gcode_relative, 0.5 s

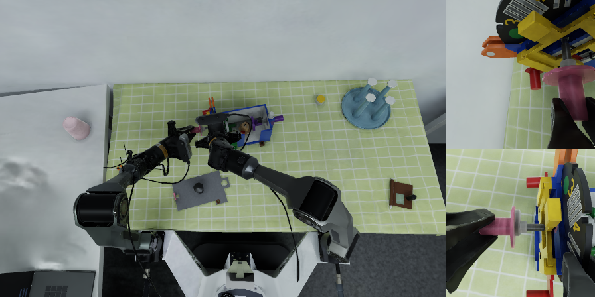R 345 67 154, 59 11 -80, 18 -98 0, 5. L 369 162 118, 67 -59 -46, -62 -9 -78, 20. Camera -4 -1 999, 33 5 -94, 0 -100 -6

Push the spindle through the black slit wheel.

T1 G91 G1 X3.8 Y0.8 Z4.8 A-1.3 B6.1 C0.0 S0.0
T2 G91 G1 X-0.6 Y-1.8 Z-0.2 A0.8 B-5.4 C-0.3 S7.7
